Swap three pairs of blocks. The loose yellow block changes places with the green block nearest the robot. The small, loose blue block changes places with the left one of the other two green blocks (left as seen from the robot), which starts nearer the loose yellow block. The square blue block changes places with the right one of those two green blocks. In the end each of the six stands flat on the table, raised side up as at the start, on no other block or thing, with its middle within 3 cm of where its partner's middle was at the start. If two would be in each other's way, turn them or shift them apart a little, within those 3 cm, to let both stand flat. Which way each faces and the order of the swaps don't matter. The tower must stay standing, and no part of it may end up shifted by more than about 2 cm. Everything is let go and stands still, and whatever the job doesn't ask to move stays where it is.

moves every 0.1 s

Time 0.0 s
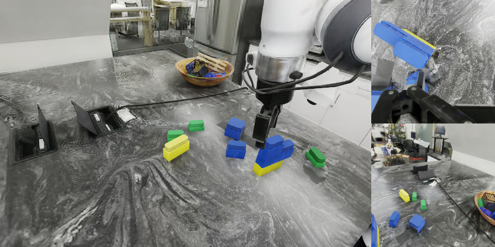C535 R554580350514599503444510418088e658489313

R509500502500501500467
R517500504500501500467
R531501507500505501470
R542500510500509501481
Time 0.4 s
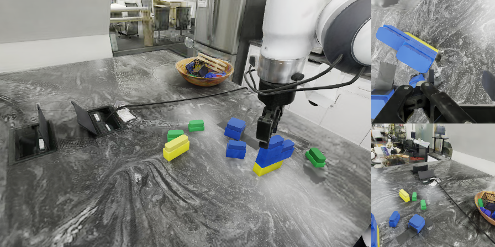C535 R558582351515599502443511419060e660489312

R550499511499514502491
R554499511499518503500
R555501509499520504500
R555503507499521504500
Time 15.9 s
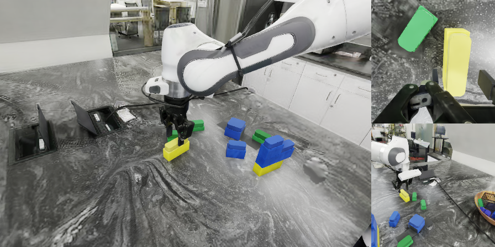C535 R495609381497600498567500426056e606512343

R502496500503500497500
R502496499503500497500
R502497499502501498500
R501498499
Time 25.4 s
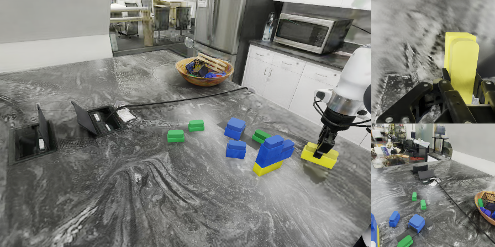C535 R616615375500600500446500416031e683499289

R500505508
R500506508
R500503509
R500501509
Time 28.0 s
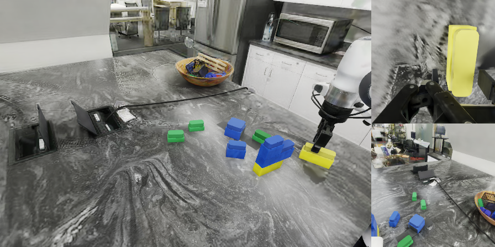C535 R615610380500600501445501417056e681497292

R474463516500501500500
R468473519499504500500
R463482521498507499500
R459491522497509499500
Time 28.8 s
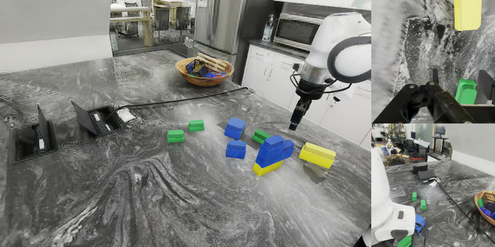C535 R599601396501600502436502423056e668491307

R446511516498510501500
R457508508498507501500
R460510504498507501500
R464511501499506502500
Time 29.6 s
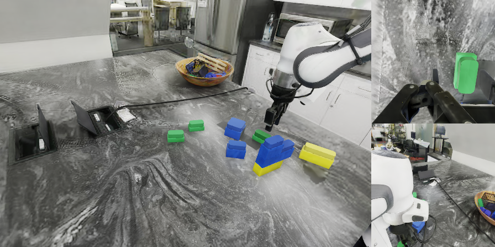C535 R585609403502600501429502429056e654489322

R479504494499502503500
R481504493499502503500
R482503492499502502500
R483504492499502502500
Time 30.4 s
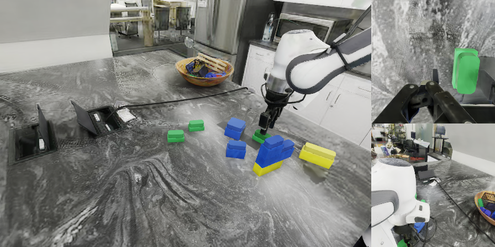C535 R582614404502600501429502430056e650490326

R487497491
R487496491
R488496491
R488496491
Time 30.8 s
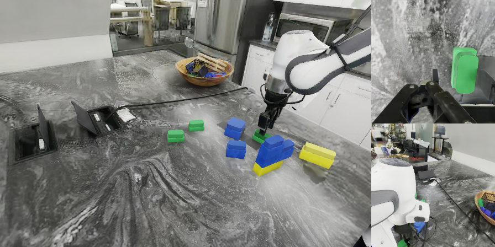C535 R581614403502600501428502430056e650490326

R489496492
R493497494
R497497497
R501498499
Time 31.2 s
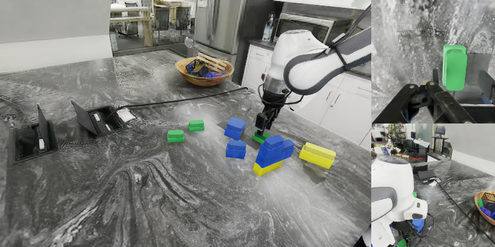C535 R578613402501600500428501431056e650490326

R502498500
R502498500
R502498500
R502499500
R502499500
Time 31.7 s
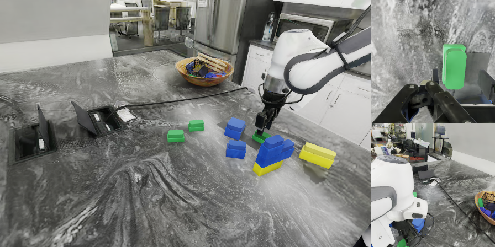C535 R578613402500600501428501431056e650490326

R503500499
R503501499
R503501499
R503501499
R503501499
R502500499
hold
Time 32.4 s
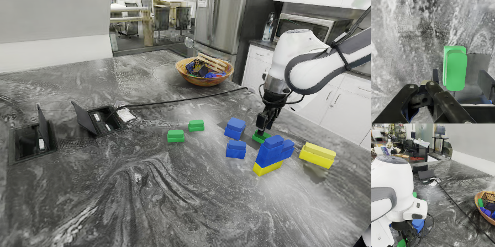C535 R578613402501600500427501431056e650490325

hold
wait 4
R500507501
R499512501
R499512501
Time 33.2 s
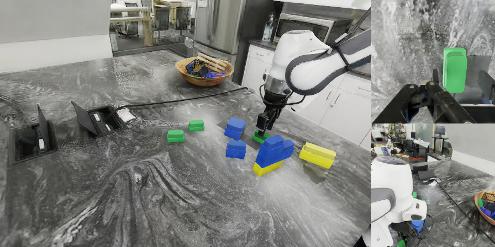C535 R579614401501600500427501431056e650490325

R498515503
R497516504
R496517504
R496517504
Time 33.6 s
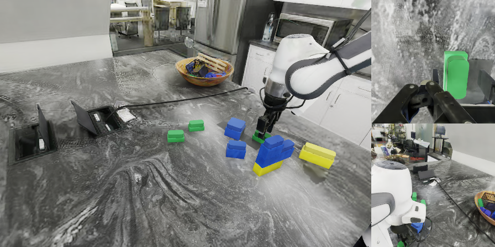C535 R579616401501600500427501431056e650490326

R496517505
R496517505
R496516505
R496513505
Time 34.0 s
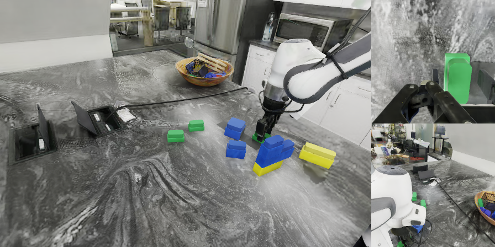C535 R579619401501600500427501431056e648490328

R496510505
R496507505
R496506504
R497505504
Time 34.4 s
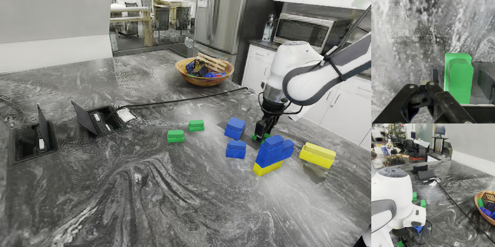C535 R579621401500600500427501431056e647490329

R497503503
R498501503
R498500503
R498499502
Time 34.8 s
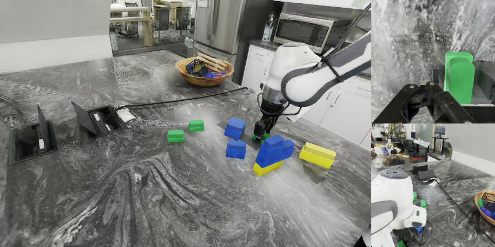C535 R578622402500600500427501431056e647490330

hold
hold
hold
hold
hold
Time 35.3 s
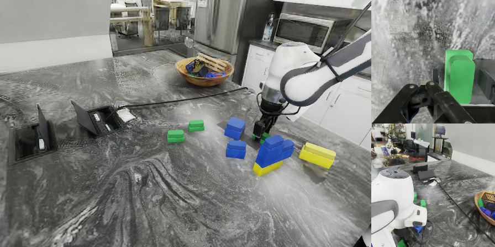C535 R578622402500600501427500431056e646490330

R501500499500499500460
R501501499500499500460
R501500499500499500460
R501499499500500500460
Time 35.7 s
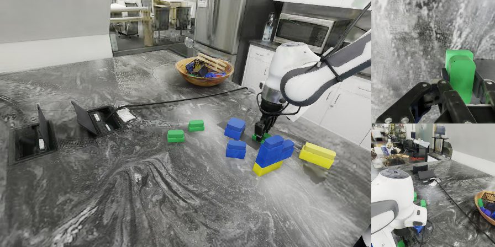C535 R578622402500600501428500431032e646490330

R501491499500500500467
R500482499500500500470
R496467496499500500470
R493455492499500500470
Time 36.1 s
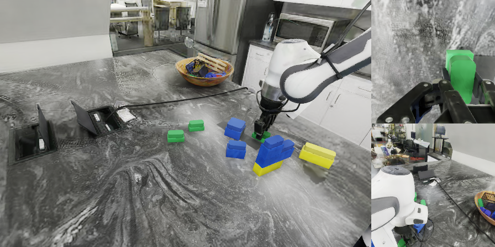C535 R577618403500600500428501431031e647490329

R485448486500499500490
R477447481500498500490
R469455477500496500490
R464463477499495500490
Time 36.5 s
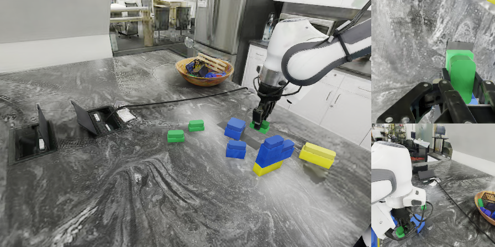C535 R570605400500600501432501427031e650489324

R460475481499494500490
R457483485498494500490
R453491490498494500490
R450498495498493499490
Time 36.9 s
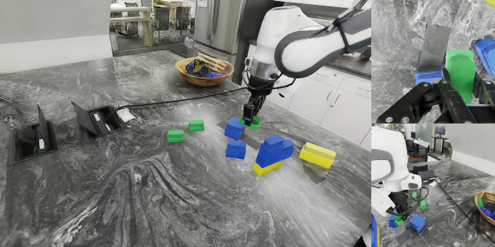C535 R559599396499600502438501421031e647490325

R449503498497493499490
R448507500497492498490
R449509501498491498490
R449509502498490498490
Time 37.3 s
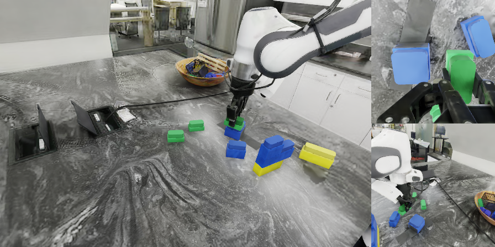C535 R544600396499600501445501417031e639492332

R449509499499490498490
R449508496499490499490
R450508491499490499490
R451508486499490498490
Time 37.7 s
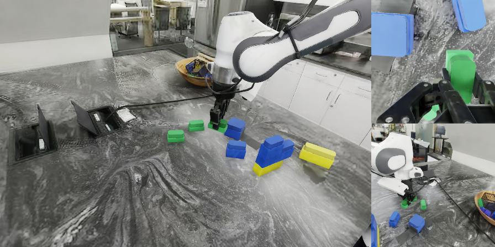C535 R530603394499600501453500412031e630496337

R453509483499490498490
R454509481499490498490
R454512481499490499490
R455513482499490499490
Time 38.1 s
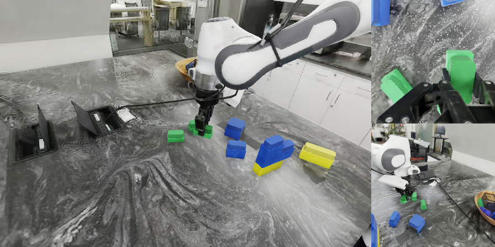C535 R518607389499600501462501408031e621501341

R455516483499491499490
R456518484499491498490
R468513489499494498490
R470514491499495499490
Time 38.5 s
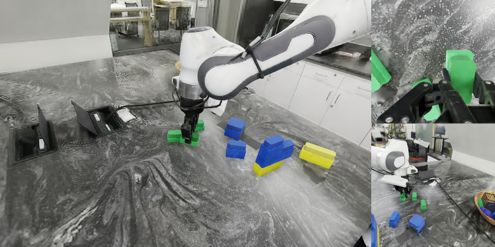C535 R507612385499600501469501405031e613506343

R474513493499497499490
R476511493499497499490
R479512492
R482511492
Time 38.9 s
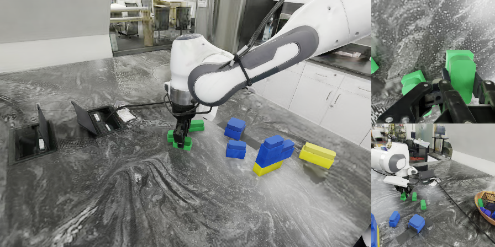C535 R501616384499600500472500404031e609510345

R485510493
R489506494
R491505495
R493505495
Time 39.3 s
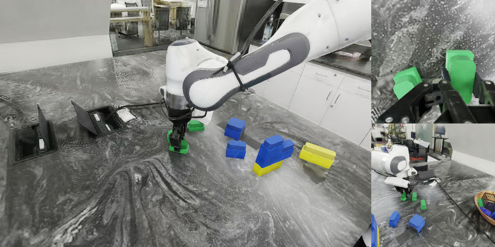C535 R498619383500600500473500404031e606513346

R494506495
R494507495
R494507495
R494504495
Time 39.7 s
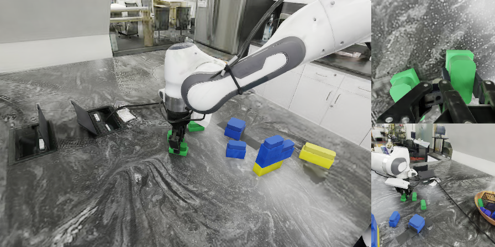C535 R498621383500600500473500404031e605514346

R494502495
R494500496
R495499496
R496499496
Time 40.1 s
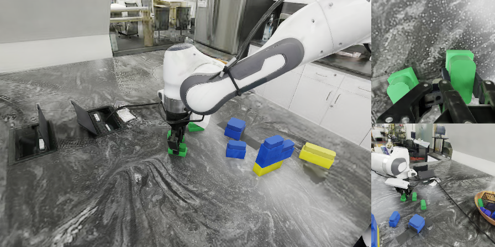C535 R497622382500600500473500404031e604515346

R497499497
R499500499
R500500500
hold
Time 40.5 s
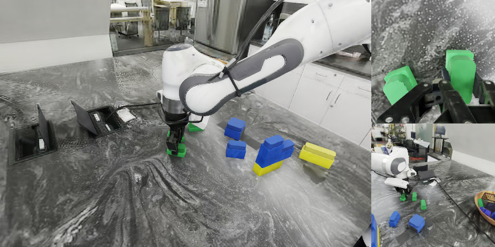C535 R496622382500600500472500404031e604515346

hold
R501498500500500500525
R501497500500500500525
R502489500500500500525
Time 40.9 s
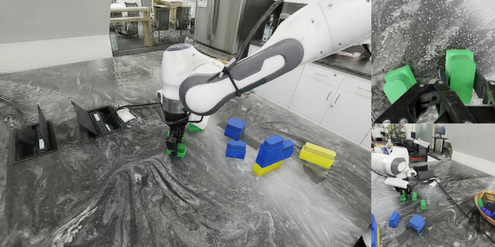C535 R496621382500600500472500404043e604515346

R503481500500500500517
R511471498500500499508
R520462496
R531459494
